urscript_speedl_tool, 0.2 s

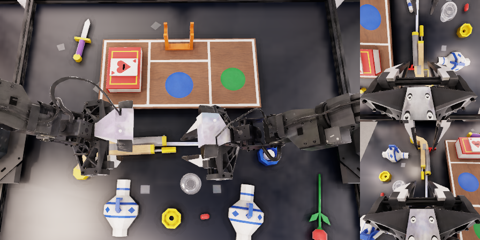R 10 643 116, -75 66 -4, -5 0 100, 36. L -143 645 126, 35 94 1, 4 -1 -100, 60. Camera 693, -1 96 27, 100 1 0

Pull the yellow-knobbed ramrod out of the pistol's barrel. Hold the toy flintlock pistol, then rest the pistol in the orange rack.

speedl(in_tool([0.001, -0.001, 0.040, 0.01, -0.01, -0.01]), a=5) # right
rq_move(105) # right
speedl(in_tool([-0.001, -0.001, 0.050, 0.00, 0.00, 0.00]), a=5) # left
rq_move(1) # left
